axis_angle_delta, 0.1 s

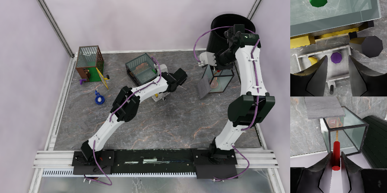R 380 -336 258, 30 21 -93, 95 7 32, 14. L 414 -64 43, 67 25 -70, 38 -93 3, 36. Camera -176 1 949, 50 4 -86, 0 -100 -4

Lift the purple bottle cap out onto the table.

right position: 0.1 -0.9 0.1; rotation: -0.11 -0.61 -0.79 1.7; gripper: 0.0
left position: 0.1 0.0 0.2; rotation: 0.40 -0.91 0.02 5.9
